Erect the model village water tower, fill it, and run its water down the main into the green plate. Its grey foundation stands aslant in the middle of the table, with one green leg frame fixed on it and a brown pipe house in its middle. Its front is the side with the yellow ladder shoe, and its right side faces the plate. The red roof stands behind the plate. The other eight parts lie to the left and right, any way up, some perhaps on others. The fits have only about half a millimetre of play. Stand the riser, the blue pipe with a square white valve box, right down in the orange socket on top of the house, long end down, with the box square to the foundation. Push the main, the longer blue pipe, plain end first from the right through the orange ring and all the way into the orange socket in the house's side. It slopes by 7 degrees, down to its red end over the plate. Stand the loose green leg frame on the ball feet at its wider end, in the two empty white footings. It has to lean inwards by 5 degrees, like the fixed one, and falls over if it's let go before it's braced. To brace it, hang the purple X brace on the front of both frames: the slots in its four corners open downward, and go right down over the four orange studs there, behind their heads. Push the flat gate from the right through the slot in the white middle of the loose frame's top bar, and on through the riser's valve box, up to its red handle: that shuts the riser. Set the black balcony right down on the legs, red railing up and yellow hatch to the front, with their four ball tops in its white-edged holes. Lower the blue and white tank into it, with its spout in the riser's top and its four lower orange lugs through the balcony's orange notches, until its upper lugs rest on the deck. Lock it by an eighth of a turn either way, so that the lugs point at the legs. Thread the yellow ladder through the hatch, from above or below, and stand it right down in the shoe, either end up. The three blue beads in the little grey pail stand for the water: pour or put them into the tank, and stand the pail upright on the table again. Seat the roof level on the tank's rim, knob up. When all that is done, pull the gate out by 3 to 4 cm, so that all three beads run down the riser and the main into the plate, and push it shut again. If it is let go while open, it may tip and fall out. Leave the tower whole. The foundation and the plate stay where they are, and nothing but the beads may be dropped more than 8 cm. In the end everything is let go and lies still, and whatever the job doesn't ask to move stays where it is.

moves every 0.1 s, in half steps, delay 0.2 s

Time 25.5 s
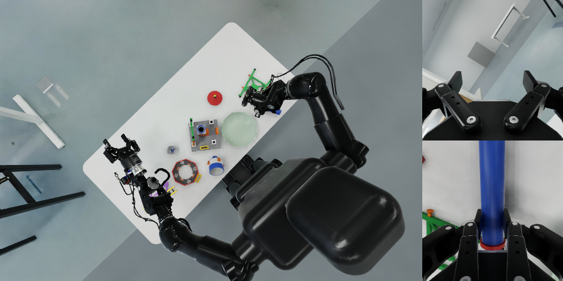C584 R567786323524595518460527412029e579669311 L393726276441500580454418466088e467704179

R491448473494556517490e516438496
R481450468492568521490
R470450461490576523490
R460454458490580523490e524454496
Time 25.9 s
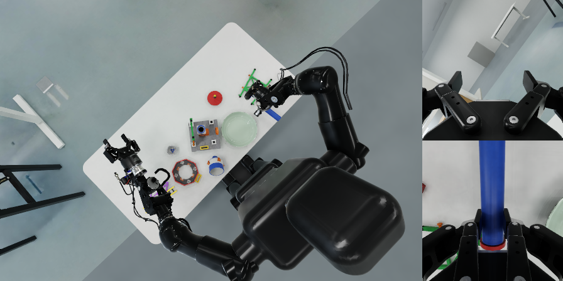C584 R565776318518598506428517433029e583659311 L393726276441500580454418466088e467704179

R452460459492582521490e513458491
R460470466493580513490
R469478467491580507490
R480488466484582502490
